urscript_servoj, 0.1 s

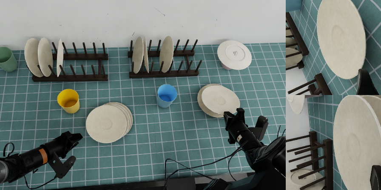R joints -51 95 -16 -63 -48 108, 280 -420 92, 82 1 -58, -58 1 -82, 3. L joints -9 86 -8 55 -44 75, 219 138 74, 46 -64 -62, -35 51 -79, 28. Camera -1 -6 910, 42 -11 -90, -7 -99 9
servoj([-0.8975, 1.6664, -0.2872, -1.0915, -0.8419, 1.8878]) # right
rq_move(247) # right
servoj([-0.1552, 1.4957, -0.1408, 0.9590, -0.7665, 1.3150]) # left
rq_move(183) # left

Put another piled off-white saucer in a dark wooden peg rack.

rq_move(255) # right
servoj([-0.1547, 1.5146, -0.1393, 0.9701, -0.7911, 1.3219]) # left
rq_move(184) # left
